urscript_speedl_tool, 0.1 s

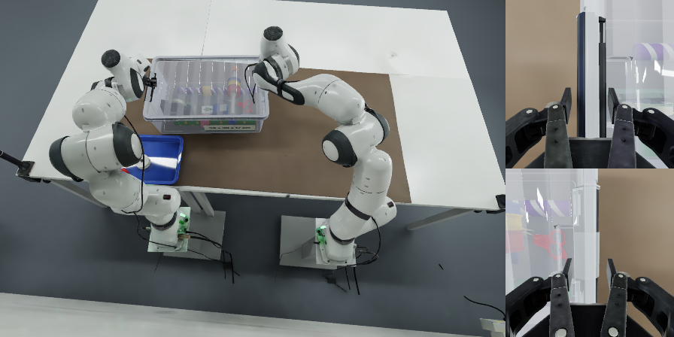R 77 975 866, -2 98 21, 100 2 2, 44. L -492 991 853, -1 91 42, 100 0 2, 44. Camera 1171, 1 92 39, 100 -1 0

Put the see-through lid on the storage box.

speedl(in_tool([-0.046, 0.056, -0.164, 0.00, 0.00, 0.00]), a=5) # right
rq_move(128) # right
speedl(in_tool([0.012, -0.078, -0.236, 0.00, 0.00, 0.00]), a=5) # left
rq_move(128) # left
